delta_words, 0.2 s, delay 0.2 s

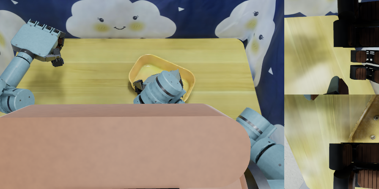R 79 775 349, 18 75 -64, -63 -41 -66, 142, tips -77 -43 123, -125 -203 93, -99 -215 89, -14 -82 62, 5 -92 53. L -290 681 496, -16 99 2, -9 -3 100, 20, tips -72 82 101, -70 109 105, -48 122 106, -12 82 60, 8 91 52. Camera 846, 1 90 44, 100 -1 0

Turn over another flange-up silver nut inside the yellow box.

R left 3 down 3 near 1 tipaway 0 open 3t500500500i500500500m500501501r500500499l500500500 L right 0 open 1t500500500i500500500m500500500r500500500l500500500
